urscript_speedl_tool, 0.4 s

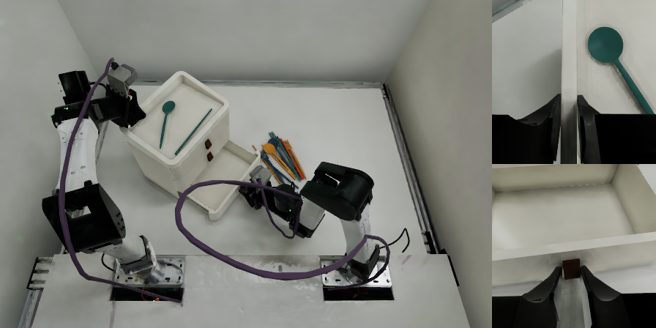R 12 919 441, -74 22 64, 65 -1 76, 18. L -294 697 574, 49 51 71, 83 -2 -56, 16. Camera 964, 2 87 50, 100 -2 0

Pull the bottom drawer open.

speedl(in_tool([-0.008, 0.003, -0.003, 0.01, -0.03, 0.01]), a=5) # right
rq_move(159) # right
speedl(in_tool([0.000, 0.000, 0.000, 0.00, 0.00, 0.00]), a=5) # left
rq_move(255) # left
